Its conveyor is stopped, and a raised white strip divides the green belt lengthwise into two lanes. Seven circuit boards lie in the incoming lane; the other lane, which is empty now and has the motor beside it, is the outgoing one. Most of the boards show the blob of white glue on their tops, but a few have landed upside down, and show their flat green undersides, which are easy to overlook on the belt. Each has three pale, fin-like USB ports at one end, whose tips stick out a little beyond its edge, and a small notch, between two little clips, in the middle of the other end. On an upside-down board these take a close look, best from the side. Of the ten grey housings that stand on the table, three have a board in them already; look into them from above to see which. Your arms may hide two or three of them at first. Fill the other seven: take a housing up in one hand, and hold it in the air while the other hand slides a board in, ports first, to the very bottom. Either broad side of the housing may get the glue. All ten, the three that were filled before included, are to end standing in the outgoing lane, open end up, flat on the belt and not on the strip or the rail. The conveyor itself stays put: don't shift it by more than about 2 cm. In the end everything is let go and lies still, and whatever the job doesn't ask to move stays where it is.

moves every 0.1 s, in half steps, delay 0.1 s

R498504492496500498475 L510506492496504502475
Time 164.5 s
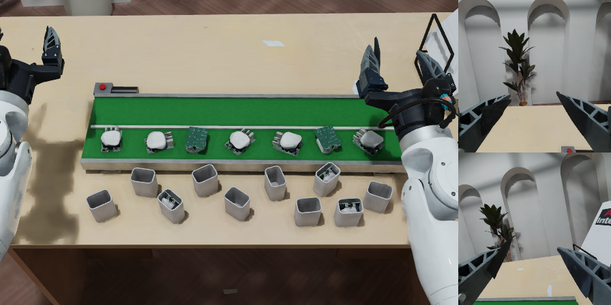C555 R561660418490490599596524512080e568666272 L405662431498500600600504502081e411656286

R495510484494500498475 L519510481492508502475
R493518470490500496485 L536518464490512502485
R490528462486500495500 L548524454488514505500
R490524462488500493500 L546524456488512505500
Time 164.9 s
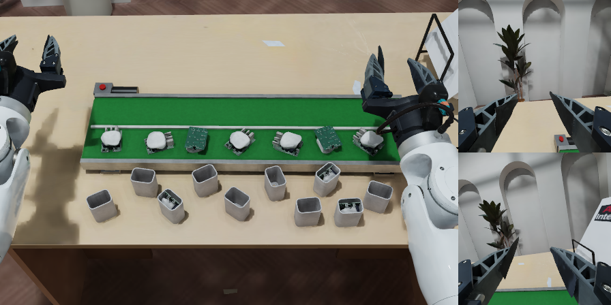C555 R559663413490497599597523511056e569667268 L411665425505507600600506495056e409656281

R490526458488500493500 L544522456488512505500
R488530453486498495500 L548524452488514505500
R486532451486498495500 L548526452488514505500
R488532451486500495500 L550526452488514505500
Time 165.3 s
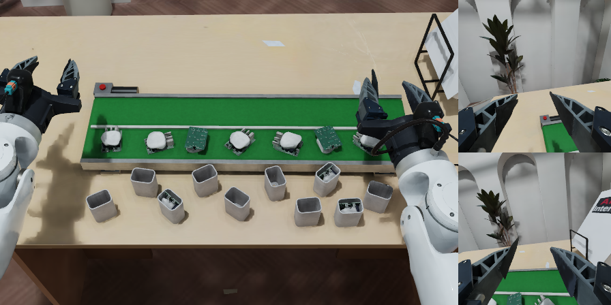C555 R556669405489507599597520509056e571667260 L420670416513516598599509485056e405657274

R486532451486500495500 L552526449488514505500
R486532451486500495500 L552528449488514503500
R488532451486500493500 L552528449488514503500
R486532451486500493500 L554528449488514505500
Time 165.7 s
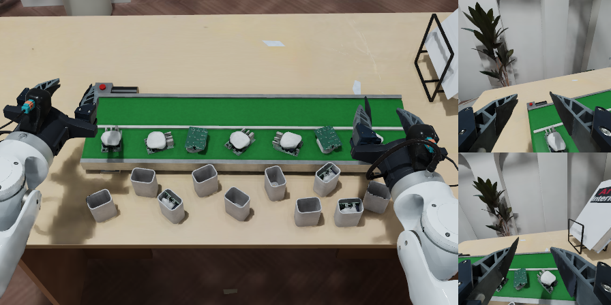C555 R554675396490518598598517507056e572667252 L430675407521524595597509476056e403657267

R486530453486498495500 L554526451488514505500
R484532451486498495500 L552526449486514505500
R486532451486500495500 L552526449486514505500
R486532451486500495500 L552526451488514505500
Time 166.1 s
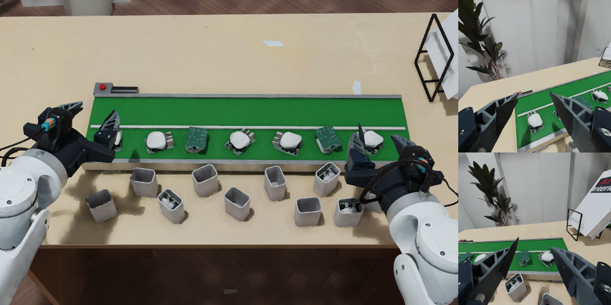C555 R551681386490528596599514506056e573667245 L440680397529533590594510466056e400656263

R486528455486498495500 L554528449488514503500
R486526459486498493500 L553528447488514503500
R488524463486500493500 L552526449488514505500
R488522465486500495500 L552526449486516505500
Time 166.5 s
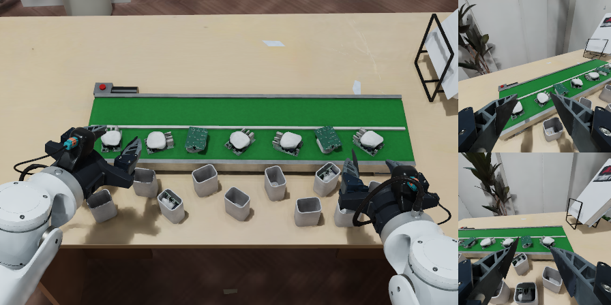C555 R548686378491538592599511505056e573666239 L450686388536541584590509457056e399655260

R488520467484498495500 L554526449484516505500
R491516474488498495500 L540520462488512503500
R491512478486500495500 L536516466488514503500
R493514476484500493500 L532518466486516505500
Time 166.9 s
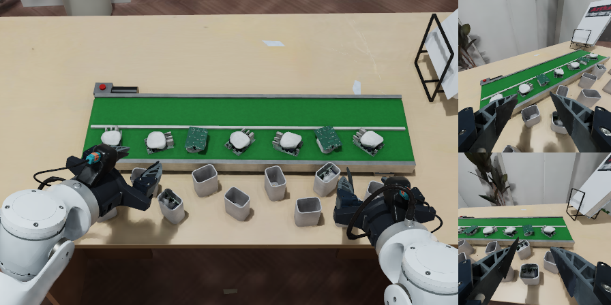C555 R547691372493548587600507505056e573665237 L458690379542550575585507448056e397653259

R491504484490498496500 L527510475490512504500
R493506486490498496500 L521506481490512504500
R495508486486500495500 L521508481488514503500
R494504490488500495500 L517504485490512502500
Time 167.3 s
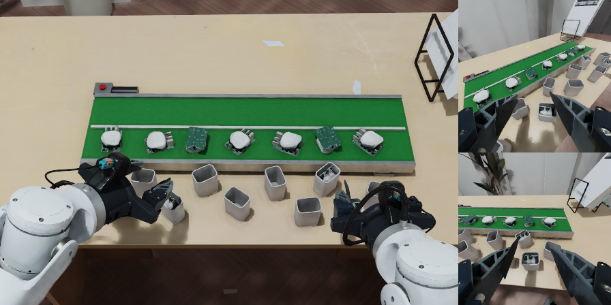C555 R546693368494557582600504505056e572666238 L463692374548558567579505439056e396652261

R492500492490500496500 L513506487490512504500
R494502492490500496500e511498517 L511506489488512505500
R494500494490500496500e515498521 L510506492488510505500
R500500498492498496500 L506504496494508502500
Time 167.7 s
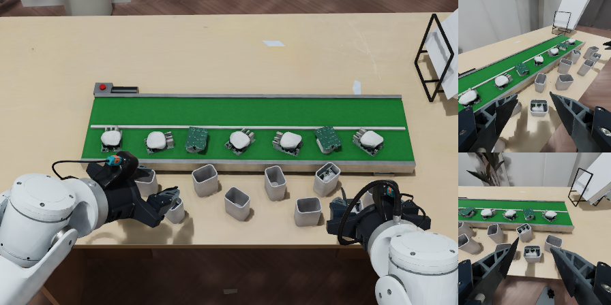C555 R545694366496564577600502504056e572666240 L465694372551564558574502433056e395650265

R498498496494498498500 L508504494494508502500
R500502494494500496500 L508506492492508502500
Re519494511 L506502496496506502500
R496498500e522492509
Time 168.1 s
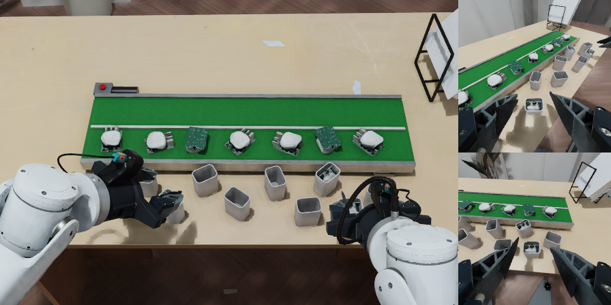C555 R544695365496567574600501504056e573666242 L467694371553567553571500429056e394649268

R502496502
hold
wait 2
R498508504 L500510500
R496520506 L502522500500498500500
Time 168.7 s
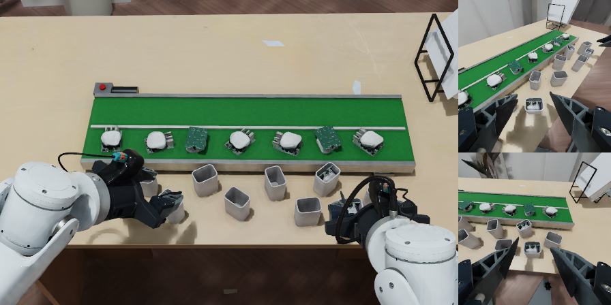C555 R544695366496567574600500505056e576665244 L466695371553567553570501429056e394649268

R496544510500498500500e527488513 L506542502
R495558514e531486519 L508558502498496500500
R502562510498496496500 L506560500
R500556506 L504552500500496498500
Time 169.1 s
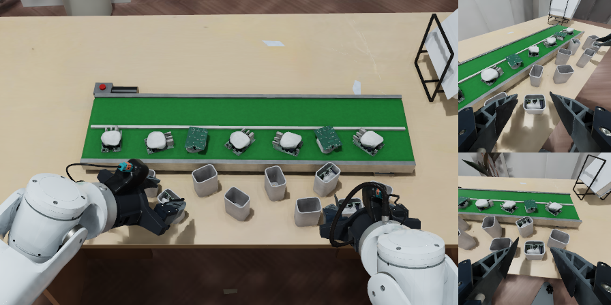C555 R543704368495566575600501506056e579664246 L467704371551567554572501430056e397651268

R502542502 L502542498
R502534500 L502534496
R502522500 L502522498
R502520500 L500518498
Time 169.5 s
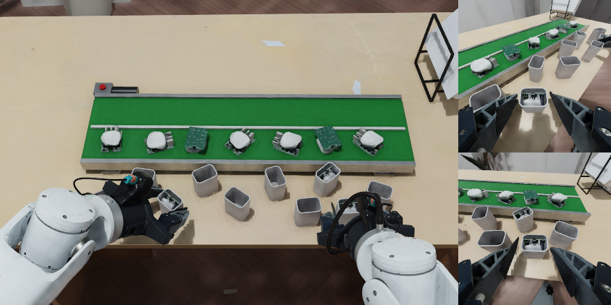C555 R543710369495567574600500507056e580663246 L468711371551567554573500431056e398653267

R500512500 L500512500
R500510500 L500508498
R500504500500500500460e510496504 L502504500498500500460
R500504500500500500460e510494504 L502502500498500500460
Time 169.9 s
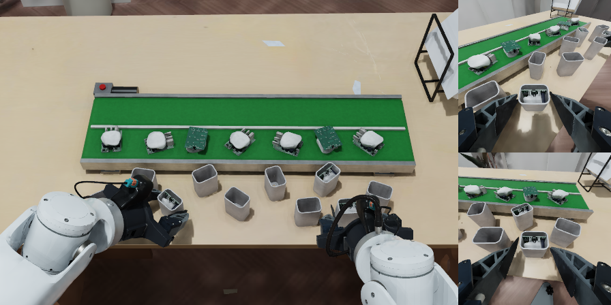C555 R543712369495567574600500507043e580663247 L467712371551567554573500431044e399654267

R502502500500500500460 L502500500500500500460
R504502500500500500460 L502500500500500500460
R502502500498500500460 L502500500500500500460
L502500500500500500460
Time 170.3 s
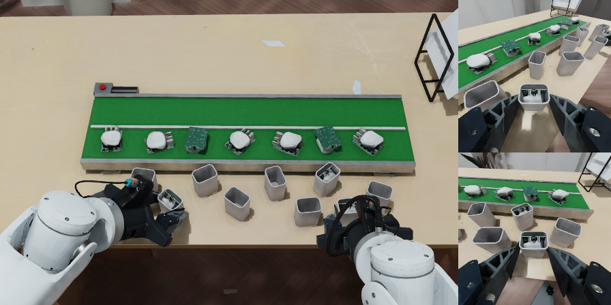C555 R543712369495567574600500507043e581663247 L467712371551567554573500431043e399654268

R502488498 L502486498
R502474498 L502472498
R500446500 L500444502
R498428502 L498428504
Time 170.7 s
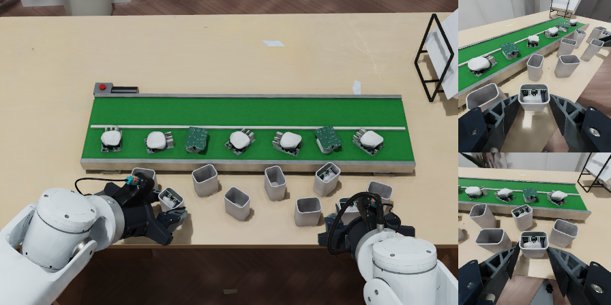C555 R544708368495568573600500507043e581663247 L468708370551568553573499431043e398653268

R498420504 L498422506
R496424504e515492515 L496426506
R496452504e517490513 L496454504
R500478506 L498480504
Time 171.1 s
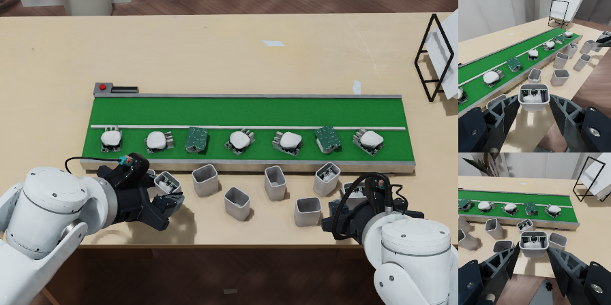C555 R544695369495567574600500506043e582662248 L468695371551567554573500431043e396651268

R498496500
R498496500
R496498500
R496496500
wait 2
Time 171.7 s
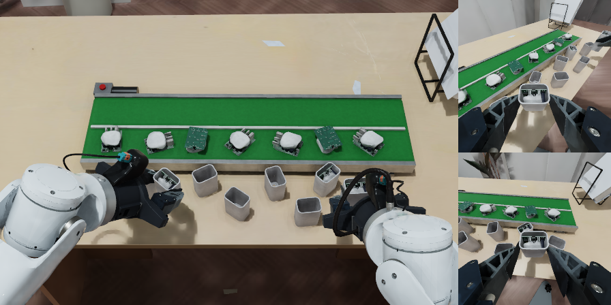C555 R543695369495567574600500507043e583662249 L468695371551567554573500431043e396651268

hold
hold
L500490502
L500480502
L511482525
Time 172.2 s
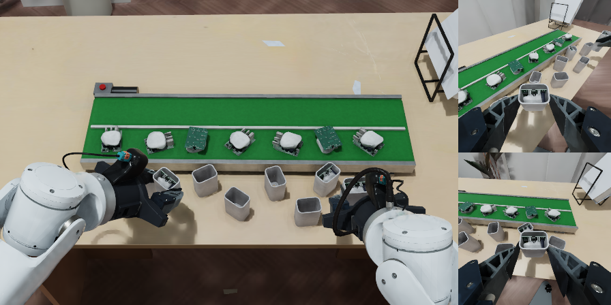C555 R543695369495567574600500507043e583662249 L468693371551567554573500431043e396651270

L522492545
L535502558
L539504564
L541504566e535500566
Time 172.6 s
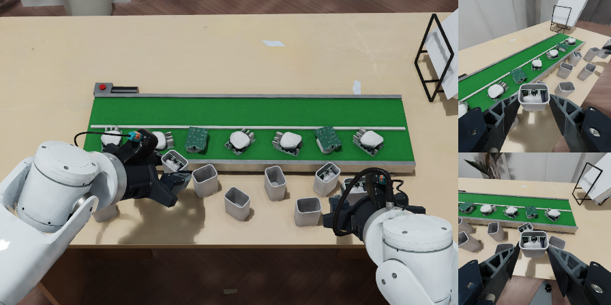C555 R543695369495567574600500507043e583662249 L473693381550567554573500432043e401652277

L526502541e516494543
L522502543502498500490
L529506555
L539504566
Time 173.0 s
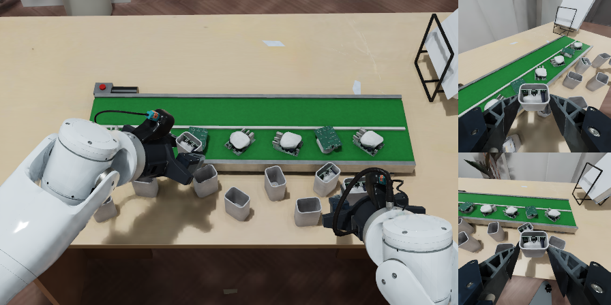C555 R543695369495567574600500507043e583662249 L478694391550567555574500432043e407652287

L528502543
L528502543
L533506554e537482552
L539504566e547478562
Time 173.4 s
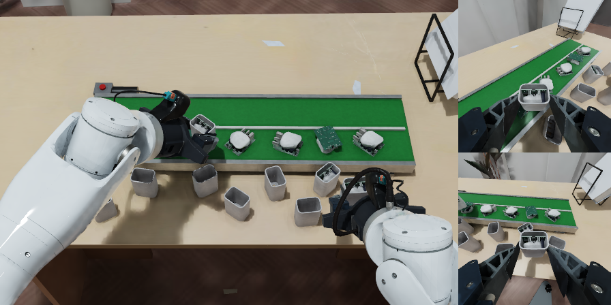C555 R543695369495567574600500507043e583662249 L484695401551567555574500432043e414651296

L522502543
L526502541500498500490
L533506554
L539504558
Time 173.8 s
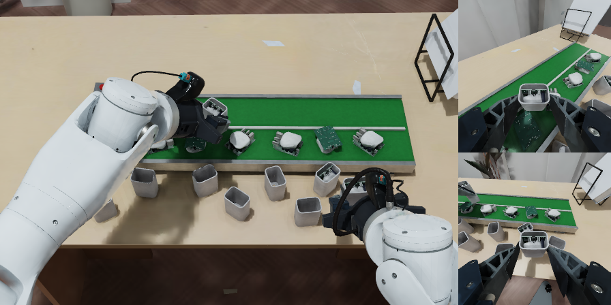C555 R543695369495567574600500507043e583662249 L489695412550567556574500433043e422648305

L533504554
L528504549
L522502537
L515514523
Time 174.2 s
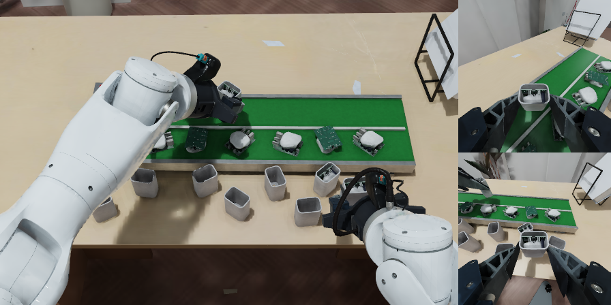C555 R543695369495567574600500507043e583662249 L495696421550566556574500433043e432643312

L511524515500498500490
L508526510
L506520504
L502518500
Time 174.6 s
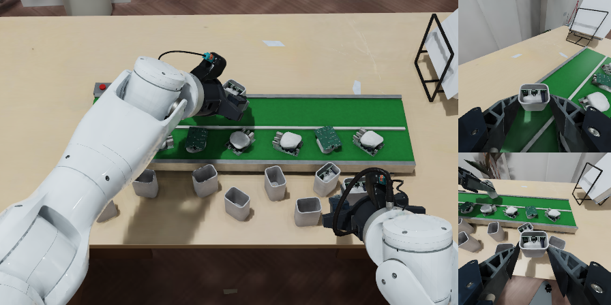C555 R543695369495567574600500507043e583662249 L496700424549566556575500434043e437641315

L502518498
L502516498
L504516498
L502516498
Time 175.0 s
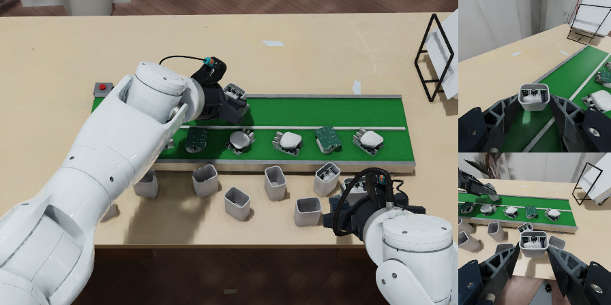C555 R543695369495567574600500507043e583662249 L496703424549566556575500434043e438641315

L502512498
L502506498
L502506498
L502504498
